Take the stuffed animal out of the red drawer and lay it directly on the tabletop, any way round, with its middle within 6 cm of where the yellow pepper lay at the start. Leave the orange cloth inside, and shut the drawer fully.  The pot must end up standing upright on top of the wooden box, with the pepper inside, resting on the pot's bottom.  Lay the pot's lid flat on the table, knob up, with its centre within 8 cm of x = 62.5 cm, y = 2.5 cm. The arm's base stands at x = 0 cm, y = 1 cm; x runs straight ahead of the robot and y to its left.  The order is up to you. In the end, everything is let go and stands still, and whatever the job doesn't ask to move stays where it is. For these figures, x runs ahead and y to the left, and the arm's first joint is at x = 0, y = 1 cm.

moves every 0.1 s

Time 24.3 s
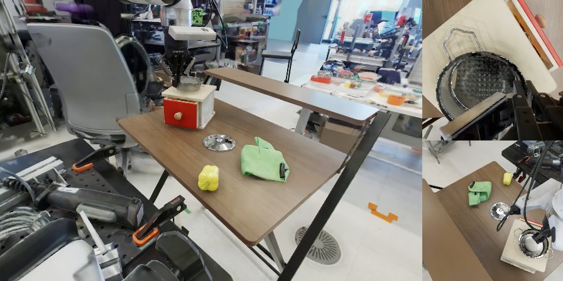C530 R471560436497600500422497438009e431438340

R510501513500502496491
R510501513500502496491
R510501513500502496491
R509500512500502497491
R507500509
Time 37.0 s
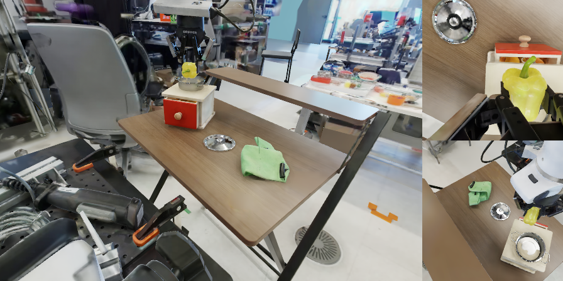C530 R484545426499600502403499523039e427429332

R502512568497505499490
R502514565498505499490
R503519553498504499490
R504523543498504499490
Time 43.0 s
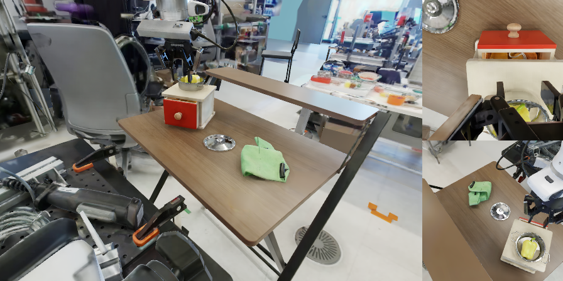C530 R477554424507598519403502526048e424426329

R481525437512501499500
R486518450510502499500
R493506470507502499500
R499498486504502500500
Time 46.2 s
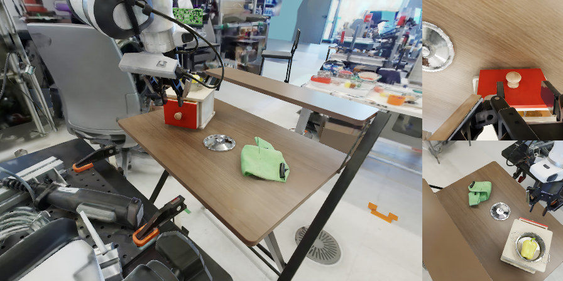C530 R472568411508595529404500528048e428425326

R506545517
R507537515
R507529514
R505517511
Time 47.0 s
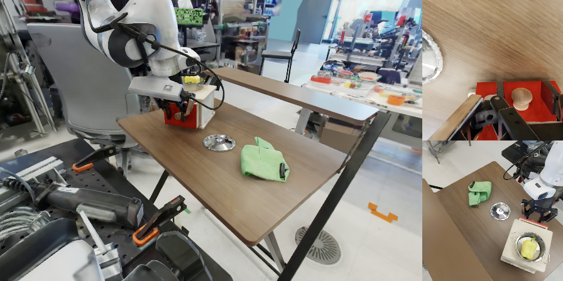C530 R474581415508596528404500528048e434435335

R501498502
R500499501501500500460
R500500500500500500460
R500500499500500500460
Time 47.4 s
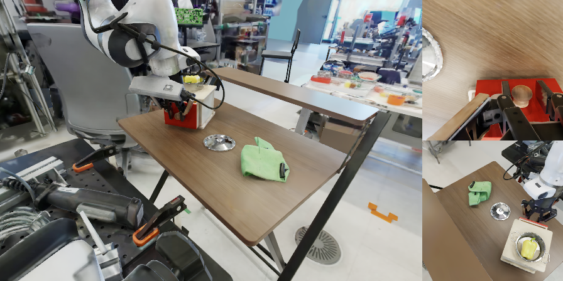C530 R474580416508595529404500528031e434435335

R500500499500500500464
R500500499500500500473
R499500499500500500477
R499500499500500500477
R499500499500500500477
R499500499
R499500499
R499500499
R499501499
R497500491
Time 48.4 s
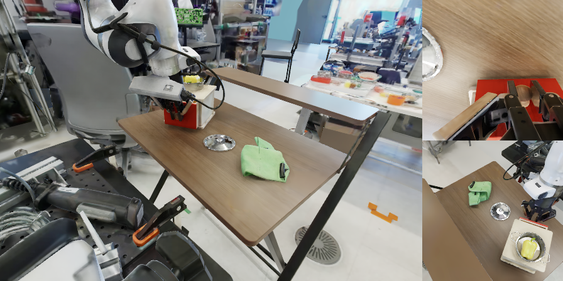C530 R474580416508595530404500528023e434435334

R495499483
R492499475
R490499467
R488499462
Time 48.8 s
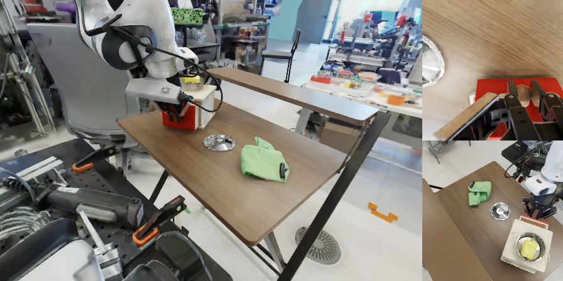C530 R473581412509595531404500528023e436434332

R487499460
R488500461
R488500462
R491500471
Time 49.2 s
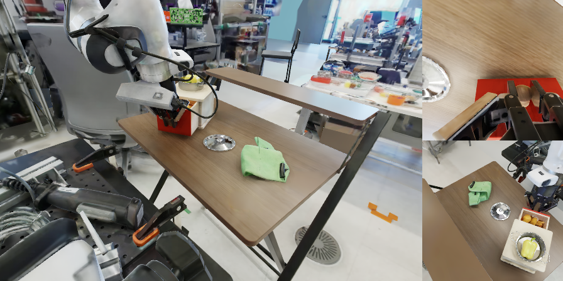C530 R471581403509595531404500528023e437432328

R493500479
R495500486
R497500490
R497500491
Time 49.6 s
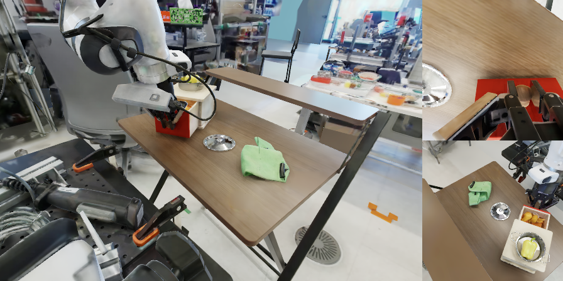C530 R470581401509595531404500528023e437431327

R497500492
R497500492
R498500494
R499500496
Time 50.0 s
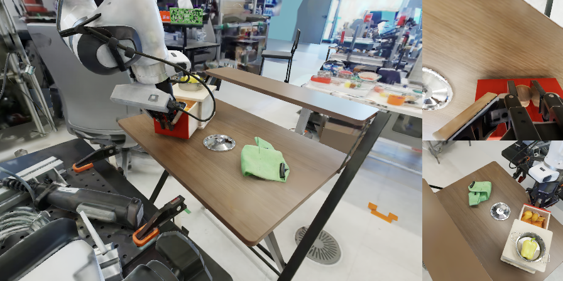C530 R469581399509595530404500528023e437430326

hold
hold
hold
hold
R500499501499500500514
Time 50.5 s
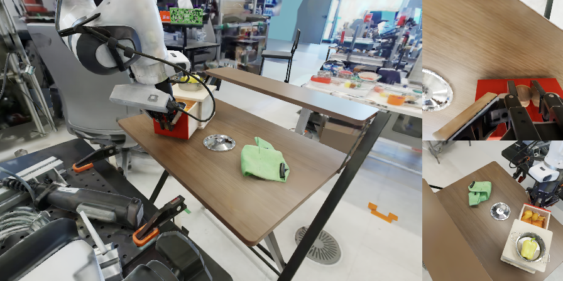C530 R469581399509595530404500528023e437430326

R500499501499500500511
R500499501500500500511
R501498503500500500505
R500498505
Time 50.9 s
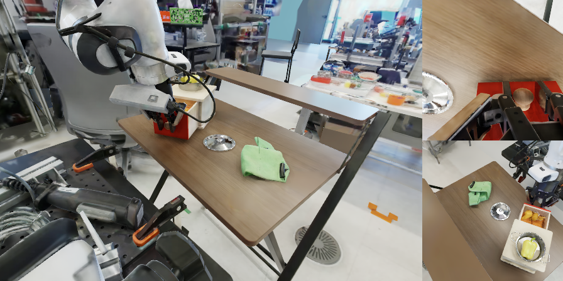C530 R469581398508596529404500528034e437430326

R500497505
R501497505
R501498504
R501499503
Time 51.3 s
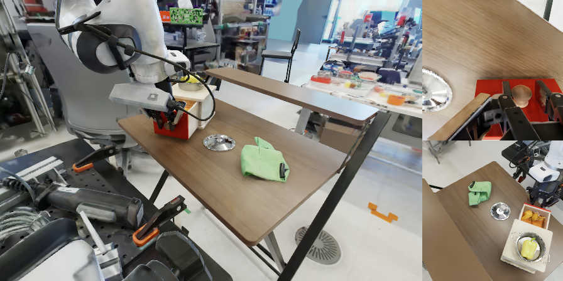C530 R469580399508595529404500527034e436430326

R501500502
hold
R499490498
R498479494
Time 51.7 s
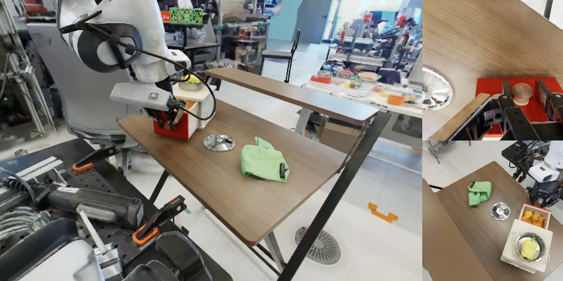C530 R469580399508595529404500527034e435429326

R497462494499508500500
R496448493498514501500
R492451498496527503500
R487459505496536505500
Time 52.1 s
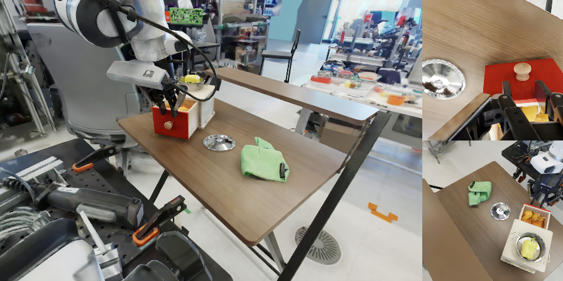C530 R471568399511596525409500542034e424422323

R486474510496544507500
R489487512496549509500
R495495517495551509500
R501499521495551509500
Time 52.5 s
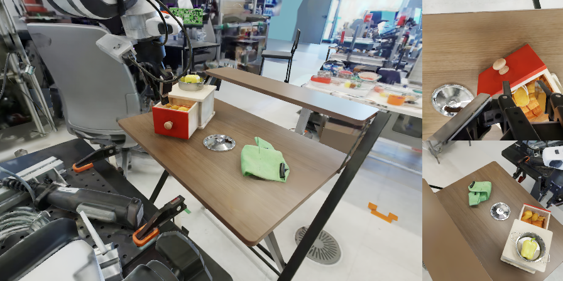C530 R465561403510598515440494580034e412420323

R505503523494550508500
R506506524494550508500
R505508524494550508500
R504509525495550508500
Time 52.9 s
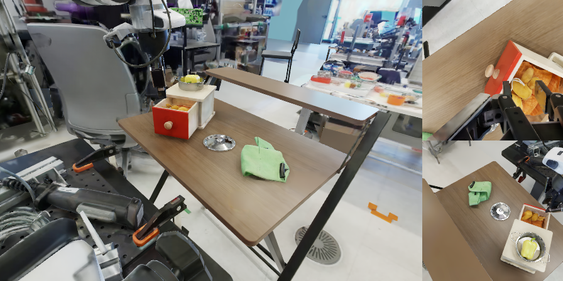C530 R465559408506600505487496599034e408422328

R503511523495544507500
R502512521496538506500
R502519516497526504500
R502525513498516502500
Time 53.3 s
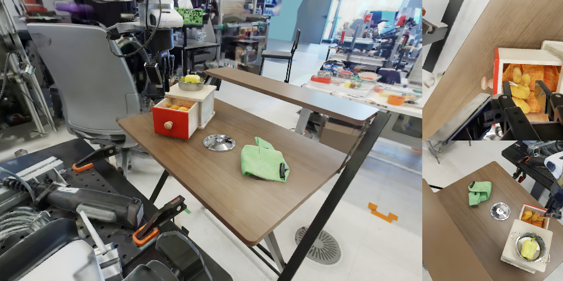C530 R465559413501600501523499597034e407426334

R502524508499508501500
R502520506499504501500
R501515505
R500512506
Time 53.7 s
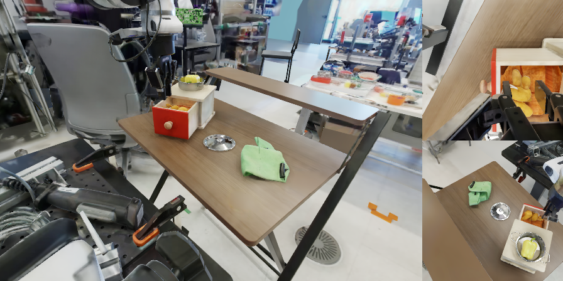C530 R466562413501600499527500596034e407428337

R499510505
R499510504
R499510504
R500508503
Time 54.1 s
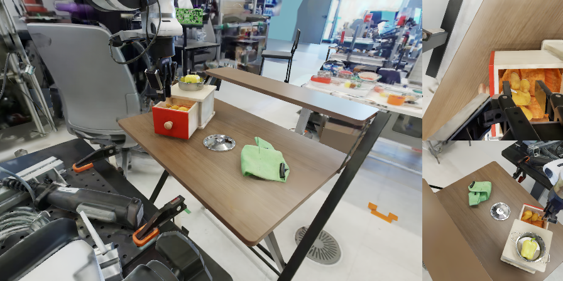C530 R465564414500600499528501596034e406429338

R501505502
R502502501
R502499500
R501498500
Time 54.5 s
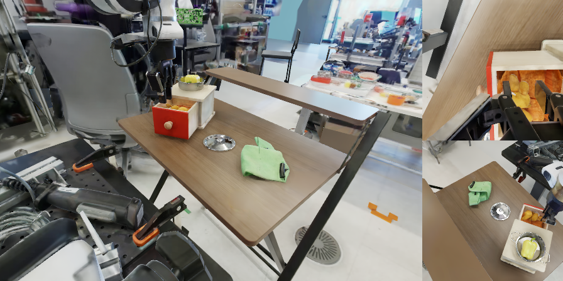C530 R466565415500600499529501596034e407430339

R500498499
R498498499
R498498499
R498498499
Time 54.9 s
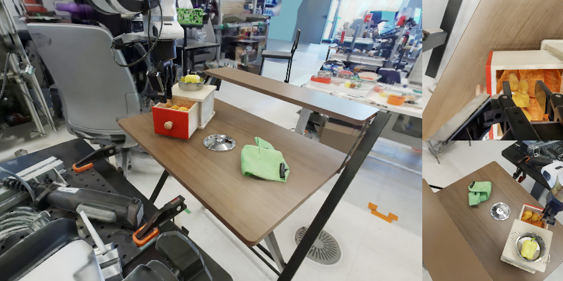C530 R466565415500600499528501596034e407430339

R498498499
R499498499
R499498499
R499498499
R499499499
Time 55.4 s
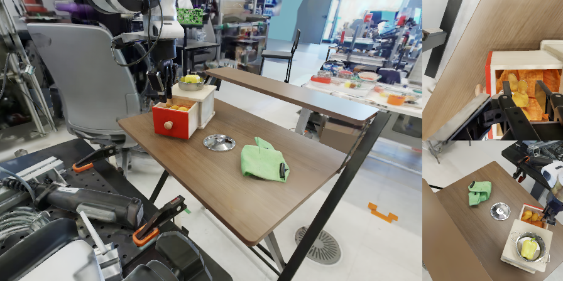C530 R466565415500600499528500596034e407430339

R499499498
R499500498
R499500497
R499501497
R499500498
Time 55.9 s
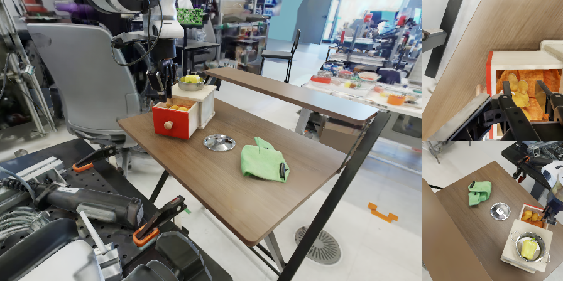C530 R466565415500600500528501596034e407430339

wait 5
R501503500
R502506500
R502510500
R502513501
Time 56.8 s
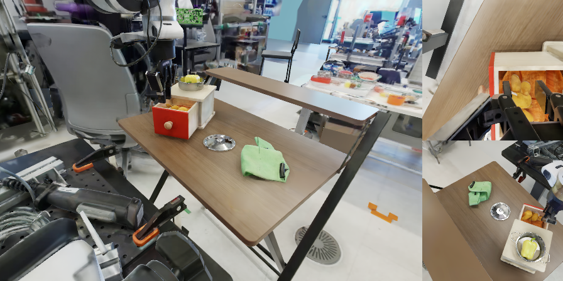C530 R465565414499600499528501596034e407430339

R503516502
R505519503
R506520503
R507522504
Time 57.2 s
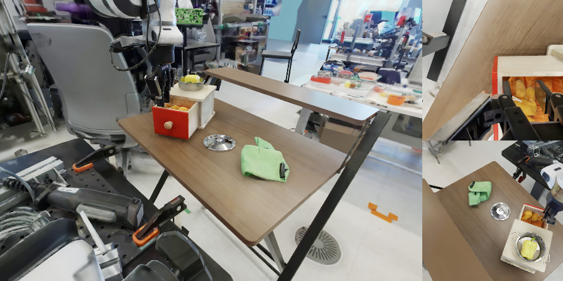C530 R464568413498600499528502596034e408431340

R508522505
R508523505
R508522504
R508520504
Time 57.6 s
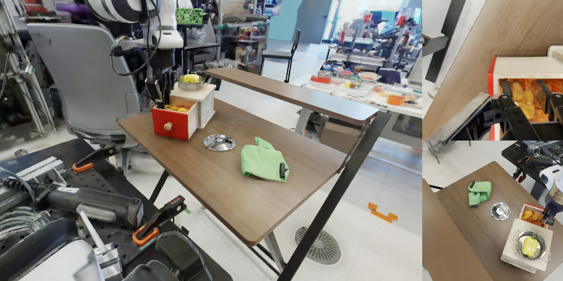C530 R464571413498600499528501596034e408432341

R508517504
R508512505
R508508506
R507506506
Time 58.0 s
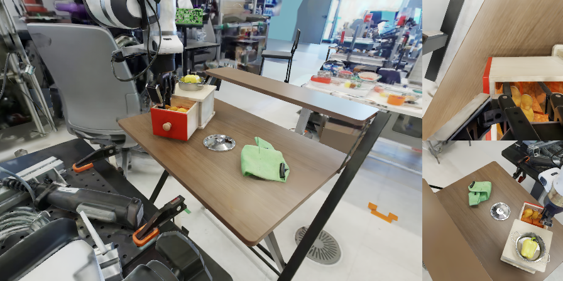C530 R465573413499600499528501596034e408434342

R505504506500500499466
R503502505500500499466
R502501503500500500468
R500500502500501500477
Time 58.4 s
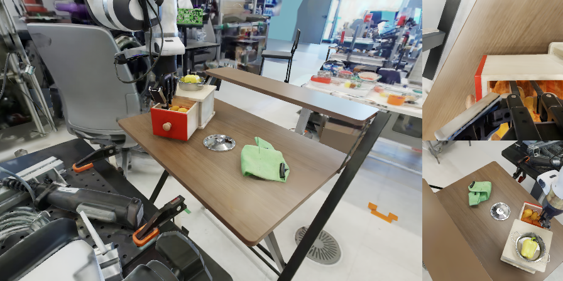C530 R466574415500600499528501596018e408435344

R500499500500501500482
R499499499500500500482
R499499499500500500482
R499499499
R499499499
R499499499
R499499499
R499499499
R499499499
R499499499
R499499499
R499499499
R499499499
R499499499
R499499499
R499499499
R499499499
R499499499
R499499499
R499499499
R499499498
R499499498
hold
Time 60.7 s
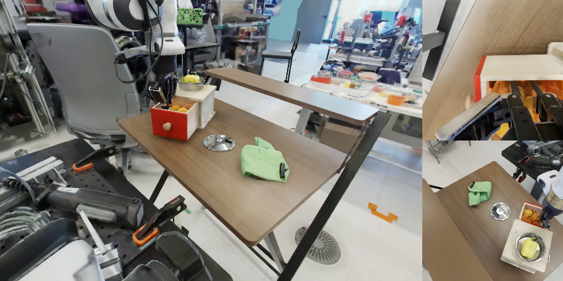C530 R466574415500600500528500596018e408435343

hold
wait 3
R500489500
R501478500
R501460500
